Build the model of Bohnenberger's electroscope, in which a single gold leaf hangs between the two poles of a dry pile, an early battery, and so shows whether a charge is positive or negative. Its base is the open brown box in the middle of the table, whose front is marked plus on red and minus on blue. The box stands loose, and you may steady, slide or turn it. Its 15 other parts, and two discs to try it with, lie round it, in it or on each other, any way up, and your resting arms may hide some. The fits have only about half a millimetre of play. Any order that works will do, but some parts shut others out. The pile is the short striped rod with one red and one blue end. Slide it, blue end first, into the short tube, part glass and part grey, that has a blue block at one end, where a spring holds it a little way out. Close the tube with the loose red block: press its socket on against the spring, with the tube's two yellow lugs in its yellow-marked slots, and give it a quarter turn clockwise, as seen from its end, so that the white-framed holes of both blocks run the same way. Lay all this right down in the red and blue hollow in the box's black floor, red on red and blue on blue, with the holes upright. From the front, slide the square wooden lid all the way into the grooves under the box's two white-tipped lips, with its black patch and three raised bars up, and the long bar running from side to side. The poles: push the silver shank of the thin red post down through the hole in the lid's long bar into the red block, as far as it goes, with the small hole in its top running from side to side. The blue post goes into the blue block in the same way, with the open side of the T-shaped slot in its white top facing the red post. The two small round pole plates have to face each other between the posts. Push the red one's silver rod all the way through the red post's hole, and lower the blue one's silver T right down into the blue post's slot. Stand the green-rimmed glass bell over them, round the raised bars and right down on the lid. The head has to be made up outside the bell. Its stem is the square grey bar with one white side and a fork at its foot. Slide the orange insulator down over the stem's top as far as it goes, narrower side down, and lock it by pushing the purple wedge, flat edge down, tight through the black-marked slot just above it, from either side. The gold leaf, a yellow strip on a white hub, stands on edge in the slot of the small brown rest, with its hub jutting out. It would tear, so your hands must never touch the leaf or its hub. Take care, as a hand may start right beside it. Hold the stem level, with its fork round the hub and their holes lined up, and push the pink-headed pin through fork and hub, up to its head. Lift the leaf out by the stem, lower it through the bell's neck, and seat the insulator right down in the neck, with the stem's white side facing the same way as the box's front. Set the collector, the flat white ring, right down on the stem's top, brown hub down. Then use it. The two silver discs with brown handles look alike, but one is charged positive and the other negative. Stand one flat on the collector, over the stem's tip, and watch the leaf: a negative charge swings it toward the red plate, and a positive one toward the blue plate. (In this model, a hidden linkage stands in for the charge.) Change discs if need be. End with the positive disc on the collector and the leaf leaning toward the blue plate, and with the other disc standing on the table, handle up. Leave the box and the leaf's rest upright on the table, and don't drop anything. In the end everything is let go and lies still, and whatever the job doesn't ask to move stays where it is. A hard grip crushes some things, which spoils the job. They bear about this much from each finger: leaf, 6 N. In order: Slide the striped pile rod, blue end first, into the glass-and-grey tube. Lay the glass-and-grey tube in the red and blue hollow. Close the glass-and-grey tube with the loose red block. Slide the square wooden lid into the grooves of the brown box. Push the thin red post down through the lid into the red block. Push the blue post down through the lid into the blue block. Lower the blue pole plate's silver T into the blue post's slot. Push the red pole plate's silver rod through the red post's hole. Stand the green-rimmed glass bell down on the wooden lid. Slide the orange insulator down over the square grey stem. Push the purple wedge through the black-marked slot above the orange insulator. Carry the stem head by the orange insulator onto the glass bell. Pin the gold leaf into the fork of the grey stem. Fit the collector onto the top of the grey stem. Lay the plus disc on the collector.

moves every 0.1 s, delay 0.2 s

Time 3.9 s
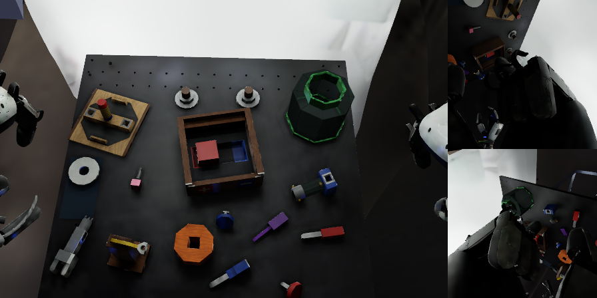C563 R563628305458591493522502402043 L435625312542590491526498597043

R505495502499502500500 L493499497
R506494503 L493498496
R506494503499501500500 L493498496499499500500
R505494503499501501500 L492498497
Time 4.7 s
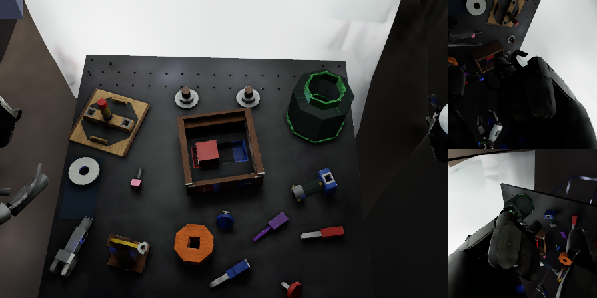C563 R567625306459591491519499402043 L430624311542590491524499597043

R500498502
R500498502
hold
hold
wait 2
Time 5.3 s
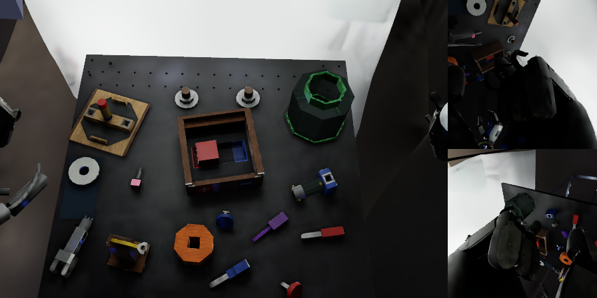C563 R567625306459591492519500402043 L430624310542590491523499597042

L501502504497499502494
L503505508495499504494
L508510518492497508500
L513514526489496511500
L516517532490495512500
L521518534491494511500
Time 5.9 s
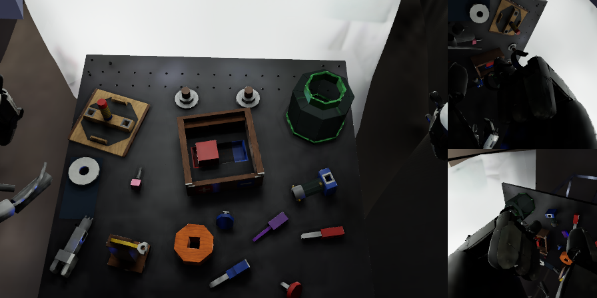C563 R567625306459591492519500402043 L430627314537592486517508598038

L517514525494497508500
L518514525496495507500
L517517528497490506500
L513516525498492507500
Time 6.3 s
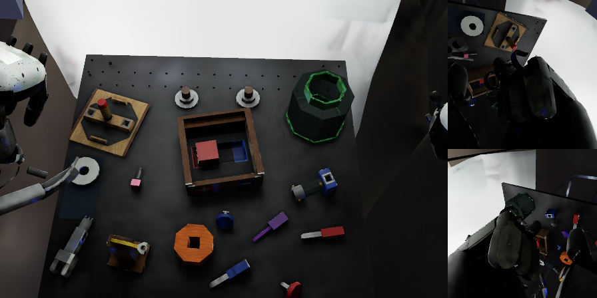C563 R567625306459591492519500402043 L435632325528594480506519598038

L517517525500492506500
L517518528501490506500
L515516524501492506500
L517517525503492504500
